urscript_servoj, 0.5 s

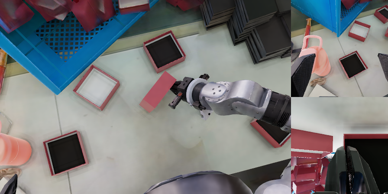R joints -47 -59 54 -16 -103 -38 15, 301 -81 50, 51 42 -75, -63 77 1, 2. L joints 35 63 101 -37 -58 85 -63, 163 281 265, 76 -30 -58, -35 -93 1, 82. Camera 111 34 714, 26 -6 -96, -23 -97 0
servoj([-0.8187, -1.0284, 0.9345, -0.2708, -1.7897, -0.6600, 0.2658]) # right
rq_move(249) # right
servoj([0.6124, 1.1060, 1.7582, -0.6459, -1.0095, 1.4818, -1.1007]) # left
rq_move(0) # left

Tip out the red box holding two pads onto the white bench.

servoj([-0.8014, -1.0771, 1.0878, -0.2756, -1.8775, -0.3952, 0.2409]) # right
rq_move(255) # right
